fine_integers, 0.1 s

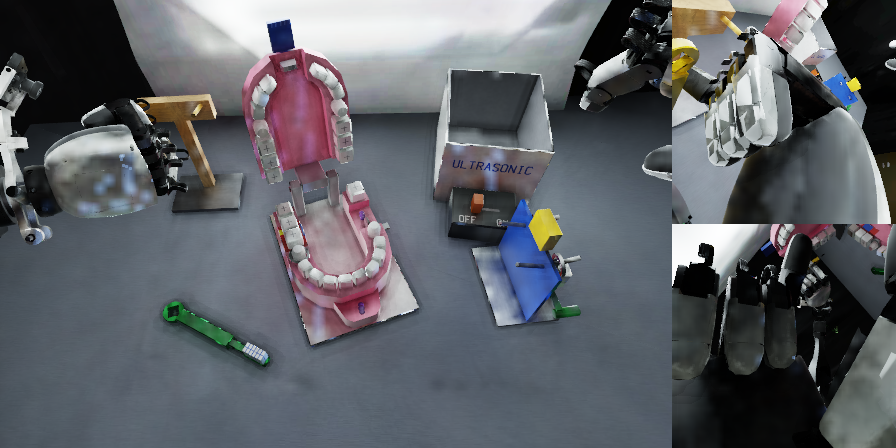R 451 -198 234, 15 42 -90, -63 -66 -41, 53, tips 38 111 71, 39 34 79, 25 72 4, 39 72 -9, 54 69 -26. L 572 287 140, 68 -2 -73, -4 -100 -1, 15, tips 32 -89 67, 31 -50 67, 17 -69 6, 32 -69 -7, 46 -70 -20. Camera 180 42 485, 59 3 -81, -1 -100 -5
45118,-19848,23446,-25120,9445,128,5328,3765,11124,7076,3947,3391,7905,2519,7244,420,3947,7226,-864,5440,6876,-2575,57244,28750,13991,29178,-663,11432,1454,3153,-8889,6686,3079,-4985,6718,1743,-6879,589,3154,-6904,-746,4587,-6970,-2033

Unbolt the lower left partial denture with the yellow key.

45124,-19854,23447,-25121,9447,122,5892,3766,11118,7076,3948,3400,7903,2519,7244,420,3946,7226,-864,5441,6876,-2574,55514,28778,14352,29208,110,10901,0,3143,-8969,6713,3086,-4912,6752,1742,-6879,589,3153,-6904,-748,4587,-6970,-2034
